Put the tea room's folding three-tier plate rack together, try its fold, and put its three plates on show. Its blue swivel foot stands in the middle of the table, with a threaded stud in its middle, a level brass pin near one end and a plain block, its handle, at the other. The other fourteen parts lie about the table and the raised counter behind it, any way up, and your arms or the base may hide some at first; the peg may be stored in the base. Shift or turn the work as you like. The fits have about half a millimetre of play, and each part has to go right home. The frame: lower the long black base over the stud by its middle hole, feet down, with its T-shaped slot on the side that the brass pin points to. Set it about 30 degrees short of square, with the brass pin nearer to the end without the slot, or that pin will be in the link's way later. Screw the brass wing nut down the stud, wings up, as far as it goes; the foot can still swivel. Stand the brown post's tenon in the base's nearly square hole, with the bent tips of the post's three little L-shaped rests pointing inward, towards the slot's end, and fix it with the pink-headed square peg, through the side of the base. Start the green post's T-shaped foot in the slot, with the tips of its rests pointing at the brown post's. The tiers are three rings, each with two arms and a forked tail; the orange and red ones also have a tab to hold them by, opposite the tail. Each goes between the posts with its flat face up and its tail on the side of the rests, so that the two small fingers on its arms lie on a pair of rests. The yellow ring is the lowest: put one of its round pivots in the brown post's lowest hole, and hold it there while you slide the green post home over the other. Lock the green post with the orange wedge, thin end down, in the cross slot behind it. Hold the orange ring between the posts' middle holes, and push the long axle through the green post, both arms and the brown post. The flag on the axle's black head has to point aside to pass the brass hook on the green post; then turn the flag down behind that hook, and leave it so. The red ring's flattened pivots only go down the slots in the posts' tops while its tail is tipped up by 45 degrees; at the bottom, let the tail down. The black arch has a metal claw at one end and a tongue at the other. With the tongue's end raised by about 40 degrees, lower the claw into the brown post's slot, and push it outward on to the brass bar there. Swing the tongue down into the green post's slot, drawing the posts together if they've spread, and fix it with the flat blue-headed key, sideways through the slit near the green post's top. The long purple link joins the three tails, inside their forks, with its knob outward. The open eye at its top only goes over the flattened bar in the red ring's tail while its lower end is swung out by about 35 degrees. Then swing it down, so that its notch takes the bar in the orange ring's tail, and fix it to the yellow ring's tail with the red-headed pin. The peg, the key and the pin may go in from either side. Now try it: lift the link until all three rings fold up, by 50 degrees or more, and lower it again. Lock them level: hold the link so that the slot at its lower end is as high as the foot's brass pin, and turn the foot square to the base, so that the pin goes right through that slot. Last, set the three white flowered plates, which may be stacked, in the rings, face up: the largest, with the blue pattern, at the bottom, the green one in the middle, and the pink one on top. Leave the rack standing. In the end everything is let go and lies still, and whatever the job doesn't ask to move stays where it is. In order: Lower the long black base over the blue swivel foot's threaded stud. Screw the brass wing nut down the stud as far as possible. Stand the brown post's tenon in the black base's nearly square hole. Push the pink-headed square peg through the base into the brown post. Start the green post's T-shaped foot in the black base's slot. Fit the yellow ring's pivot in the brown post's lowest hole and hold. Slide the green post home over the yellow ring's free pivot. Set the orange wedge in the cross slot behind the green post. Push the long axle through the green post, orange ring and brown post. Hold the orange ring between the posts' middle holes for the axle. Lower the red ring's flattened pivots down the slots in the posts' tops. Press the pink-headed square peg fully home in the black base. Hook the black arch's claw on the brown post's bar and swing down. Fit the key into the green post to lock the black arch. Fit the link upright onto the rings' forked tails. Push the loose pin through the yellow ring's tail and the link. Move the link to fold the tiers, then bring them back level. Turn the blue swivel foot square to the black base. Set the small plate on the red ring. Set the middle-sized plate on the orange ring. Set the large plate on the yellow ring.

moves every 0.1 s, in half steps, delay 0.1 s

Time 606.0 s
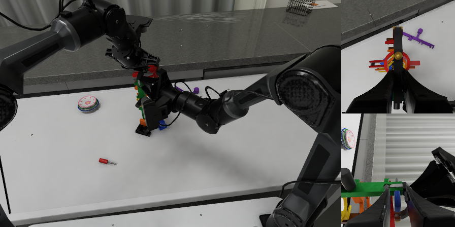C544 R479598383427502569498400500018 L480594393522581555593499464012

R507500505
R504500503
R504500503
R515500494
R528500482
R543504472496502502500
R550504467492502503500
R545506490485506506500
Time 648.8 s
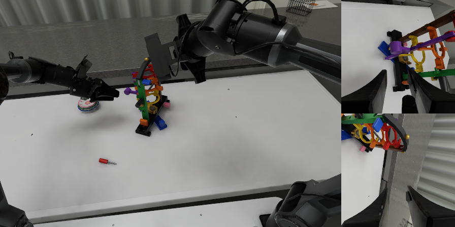C544 R508576379482562576476422558022 L453622396579557525562432460031

R538530495476536535500 L504536439519542526500
R535530493476536535500 L502536439517542526500
R535532493476536535500 L500536439517542526500
R533532494476534535500 L500536439517542526500
R531532494477534537500 L498536440516544526500
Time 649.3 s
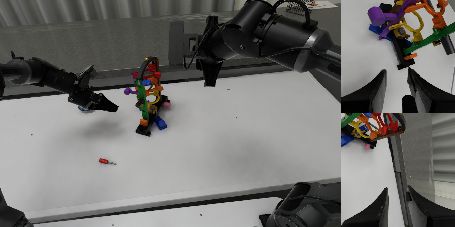C544 R518577376485566573509427568022 L453626384574567512557449436031

R531534492477534537500 L496534440516544526500
R529534492477536539500 L492534440516544526500
R527534492477536539500 L490534441516542526500
R525534493479536539500 L489532443516542526500
R523536493479536539500 L487532445516542526500
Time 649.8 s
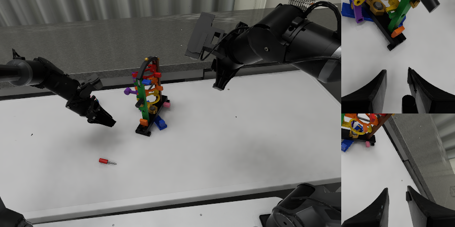C544 R529579372486570570542440568022 L453629373564577501542466416031

R521536493479536541500 L483532450516542528500
R521536493481534541500 L480534452516542530500
R517534494481534541500 L476534457518542530500
R516532496483534542500 L475532461518542530500
R514530498485536542500 L471532465518542530500
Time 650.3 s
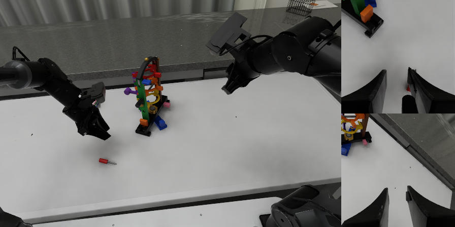C544 R538582368487572568570458558022 L451629362551586494520481404031

R512530500486536544500 L470534468518542530500
R510528501488536544500 L468536470518542530500
R508528503487532542500 L469536476518540528500
R499524508490524534500 L472534487515530522500
R494520513491518527500 L475538495511524519500
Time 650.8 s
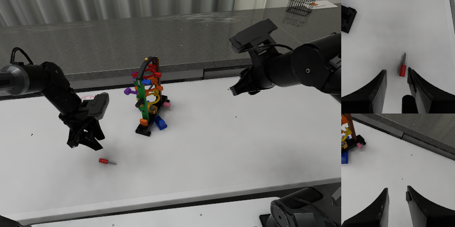C544 R545586363486573567590481539022 L447631353536593492493494400031

R492518515493514525500 L478540499508520517500
R492518517493514523500 L478542501508518517500
R490518517493514523500 L478542501508518517500
R490518517493514523500 L478542501508518517500
R490516517493514523500 L478540501508518515500
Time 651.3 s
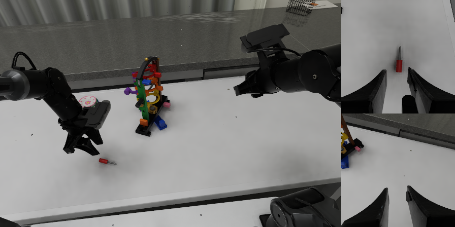C544 R547587362486572568595489531022 L445633351530595493484497401031

R488516520494510519500 L480536505508514513500
R484514520494506515500 L483532508506510511500
R483512522496502513500 L485528510506508511500
R483512522495502511500 L485526510503508510500
R483512522495502511500 L485526508503508510500
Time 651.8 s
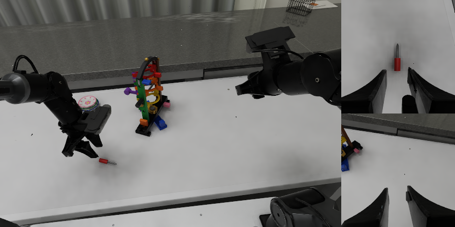C544 R548587361486572568596493527022 L445635351528596494481499402031

R483512522495502511500 L485528508503506510500
R484512520495500509500 L489524506501504508500
R490512513495500507500 L492518503499504506500
R495510509 L496510502
R499504504 L498504502
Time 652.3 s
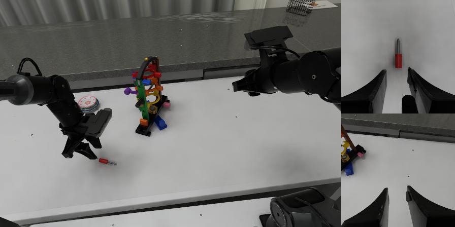C544 R546588363483571568596499526022 L443638351524597494478499403031

hold
hold
hold
hold
L504512501502498500495
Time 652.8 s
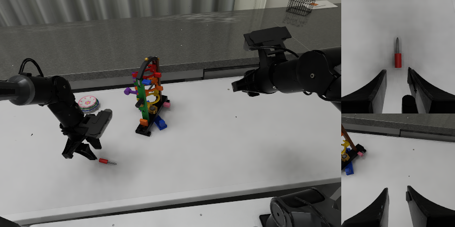C544 R546588364483572568596498527022 L443638351524597494478499403031

L508524499502496498495
L510530497
L509528493498494498500
L509522493
L507520493498494498500
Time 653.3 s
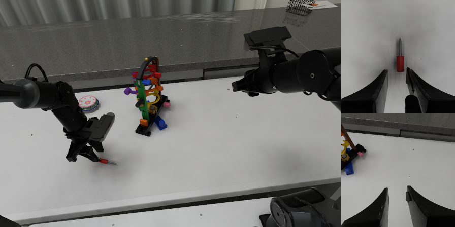C544 R546588364482572568596498527022 L444642352523597495478500402027

L507518493498494498500
L507520493498494498500
L507520493498494498500
L505514493
L503508494
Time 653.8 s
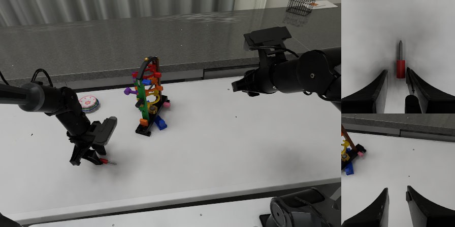C544 R546588364482572568596498527022 L445646352524597495480500402027

L503504494
L503502494
L503502492
L501502492
L501502494
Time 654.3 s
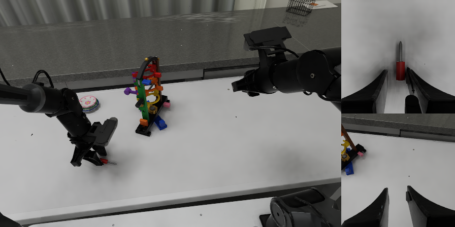C544 R546588364482572568596498527022 L445646351524597495481500402027

hold
hold
hold
L500498500502500500473
L500498502502500500473
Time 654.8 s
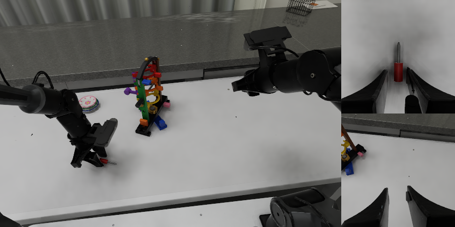C544 R546588364482571568596498527022 L445647351524597495481499402012

L500498502502500500488
L500498502500500500489
L500498502500500500489
L500498500500500500489
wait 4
L500476500
L502454500
L502432502496496499490
L502424502494490497490
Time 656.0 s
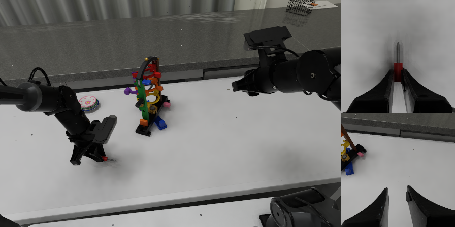C544 R546588364482571568596498527022 L446641351525597496483500402011

L505444507489478491490
L510466513484468488490
L513484521482460486490
L519492524480458484490
L519498524478456483490
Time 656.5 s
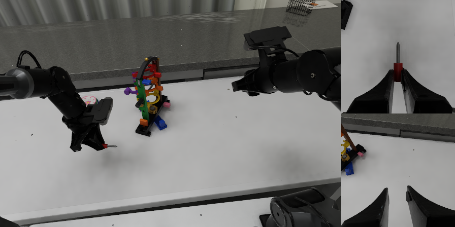C544 R546588364482571568596498527022 L448633355533594495503493400011

L519498526477458481490
L520498528477458481490
L522496529477458481490
R474518505498488500500 L522494529479460480490
R449534509494474501500 L522494527479460480490
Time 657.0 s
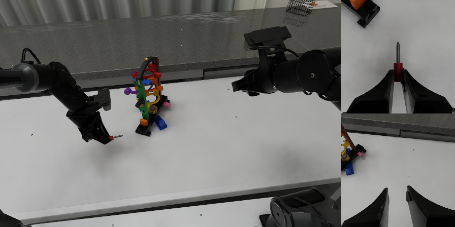C544 R546588364482572568596498527022 L451633360543590494528480406011

R447536511494474501500 L517494520484470484490
R439546510494470501500 L517492520484472484490
R433550509494468501500 L519490524484470482490
R442544507494470503500 L519490522486472484490
R440548506494470503500 L519488522486472484490
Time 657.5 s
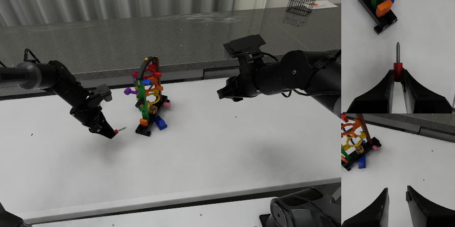C544 R534597367469576557588501547022 L454633366552585496547467418011

R434552505494466503500 L519488526486470482490
R442546503497472504500 L517488526488472483490
R437548500495470505500 L518488528488470483490
R431552499495468505500 L520486532488468483490
R437548498493470505500 L518486532490470483490
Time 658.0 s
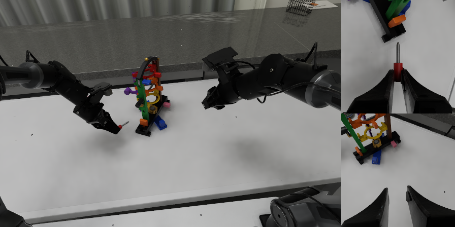C544 R523606370458577548578503563022 L457633369558582499557458430011

R435548496493468505500 L519484534490468483490
R431548497493466505500 L519484536488466481490
R435538496493468505500 L519484534490470483490
R431532497493468507500 L519482536490468483490
R425532494493464509500 L519482538488466483490
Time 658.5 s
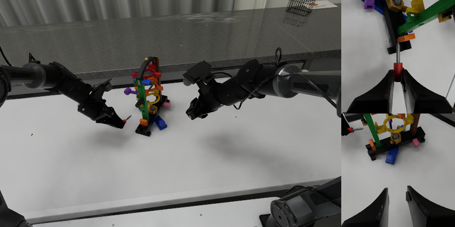C544 R512618373449579535563506578022 L460633375563577504567448447011

R430526489493466509500 L517480536490470483490
R432522487493466511500 L517480538490470483490
R433516482492468513500 L517478538492472483490
R437512478492470513500 L517478538492474483490
R442504471492472513500 L514478532494478485490
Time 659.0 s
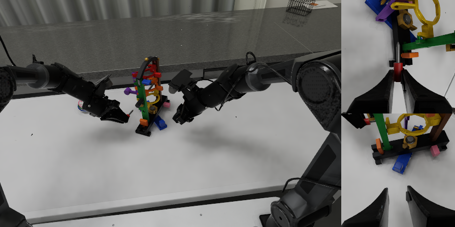C544 R500629378444580523547508588022 L463633381567573511572440465011

R455488467492480513500 L511478523496484488490
R459482465492482515500 L511478525499490490490
R461480465492482515500 L514476526501494492490
R459482465492480515500 L516476526503496492490
R461480463492480515500 L515476522501498492490
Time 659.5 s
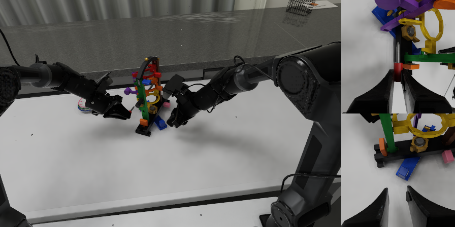C544 R496634379443580518541509591022 L463633385568572514572437471011

R461476463492482515500 L515476520501498494490
R461474463492482515500 L516476518501498494490
R461474463492482515500 L518476516501500494490
R465470460492484515500 L515478510501502494490
R469466460492486515500 L513478506503502494490
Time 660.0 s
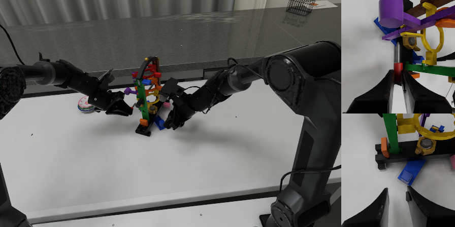C544 R494636379442580515537509592022 L464633389568572514573437473011

R473462459492488517500 L510476501503502494490
R473460461492488517500 L510474501503502494490
R475460461492488515500 L510474501501502494490
R475462459492488515500 L510474501501502494490
R479464464494490513500 L510478499501500494490
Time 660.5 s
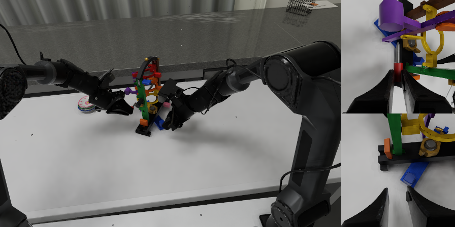C544 R492636378440579513535511593022 L465633389568572514572437472011

R484470472495492511500 L508484499
R491482479495494507500 L506486499
R496494484496496502500 L504492499
R499500490 L502496498
R501502496
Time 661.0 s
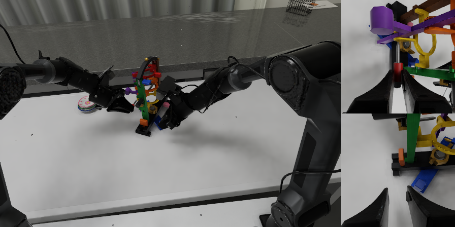C544 R490632375436576510531514594022 L466631389570570515571436472011

R502504498
hold
hold
hold
hold
hold
hold
hold
L502502502
hold
hold
hold
L500502502
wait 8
L500502502
L500504502
L500504502
L500504502
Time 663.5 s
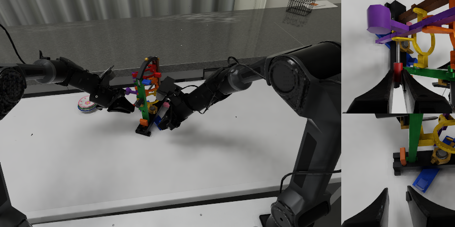C544 R490632374436576509531515594022 L466631389570570514571435472011

L500504500
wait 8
L500502500
hold
hold
hold
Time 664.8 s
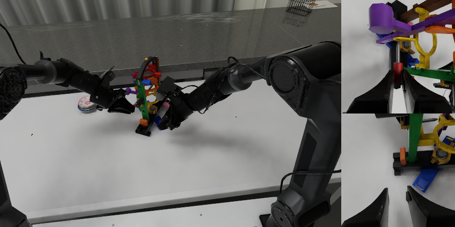C544 R490632374436576509531515594022 L466631389570570515571435472011

hold
L502500502
hold
L502500504
L503498506
L503496508
L503494510
L504494514
L504494514
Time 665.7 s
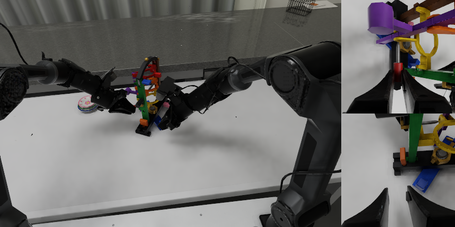C544 R490632374436576509531515594022 L467632390570570514571435472011

L504494514
L506496515
L506496511
L503498508
L502498502
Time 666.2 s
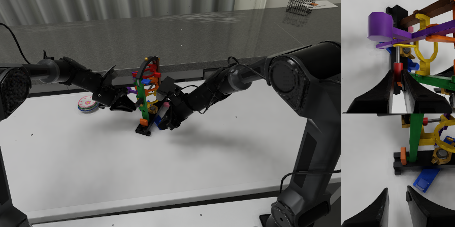C544 R490632374436576509531515594022 L467632392570570515571435472011

hold
hold
hold
hold
hold
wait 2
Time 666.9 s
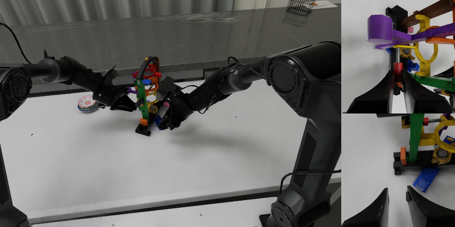C544 R490632374436576509531515594022 L468631392570570515571435472011

L503500510
L506500515
L508500517
L505500509
L505500507
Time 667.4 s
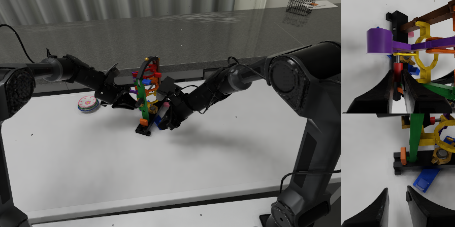C544 R490632374436576509531515594022 L469632395570570516571436472011

L505500507
L506500511
L505500509
L504500503
hold
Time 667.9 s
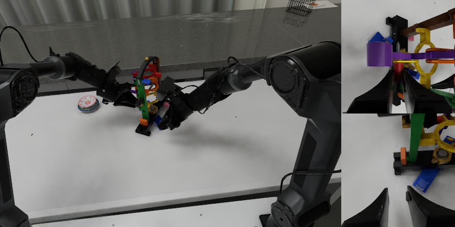C544 R490632374436576509531515594022 L469631397569570515571436472011

hold
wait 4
R498492500504504498505 L502500502500500500514
R496486502507508495505 L502500502500500500512
R496480502509512495500 L502500500500500500509
R496476502511514494500 L496494502
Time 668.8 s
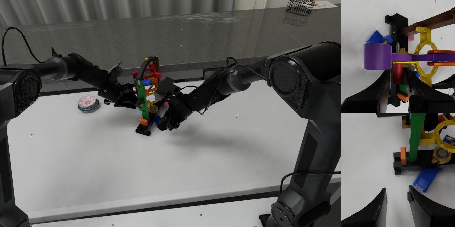C544 R490631374438577512534512593027 L471633396570571513571435472022

R499476504513514494500 L493492505
R499476506513516494500 L493492505
R501478508515518494500 L492492503
R504478512515520494500 L496494502
R506482515516524496500 L496494502
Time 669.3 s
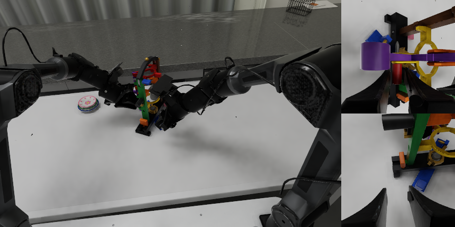C544 R489629373442578522542506590027 L471632397570571513571435472022

R508482517516526496500 L496496502
R511486521518528498500 L496498502
R513488524518530498500
R516492526520532499500 L490490499
R518492530520536499500 L479480497
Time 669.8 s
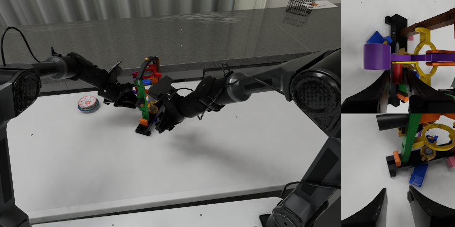C544 R490629373449579535558502582027 L470632397570570514571435472022

R522498531522536501500 L469470494
R522498533523538503500 L462464487
R522500533523536505500 L461456493501498494500
R520498534525534507500 L462452501505494489500
R514492532523522505500 L474466501505496491500
